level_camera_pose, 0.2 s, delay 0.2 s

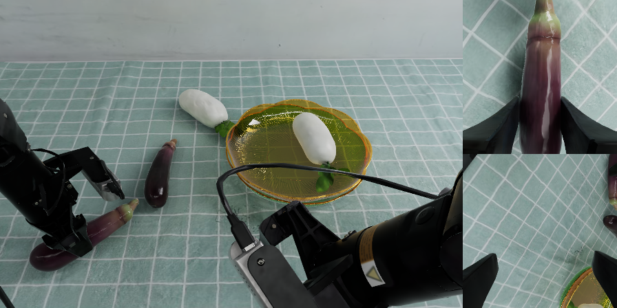R 61 377 170, -39 89 23, -55 -43 71, 101. L -230 489 308, 20 98 -3, 62 -15 -77, 40. Camera 521, -1 71 70, 100 1 0
R515594293461589523445457571101 L442622327520598497562485423040

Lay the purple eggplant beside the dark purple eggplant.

R515594293461589523445457571102 L443615330519598500569487429000
